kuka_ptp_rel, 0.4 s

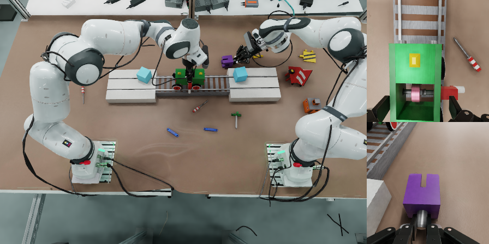R joints -24 53 38 -102 24 140 -118, 600 -273 22, -13 69 -71, 98 18 -1, 17. L joints -29 34 -25 -97 14 125 29, 421 8 136, -5 0 -100, -100 -2 5, 88. Camera -248 14 1157, 36 2 -93, 1 -100 -2

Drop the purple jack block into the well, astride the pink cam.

R: GRIP(0.0)
L: PTP_REL {A1 0.14, A2 0.04, A3 -0.23, A4 -0.03, A5 0.20, A6 0.00, A7 -0.17}
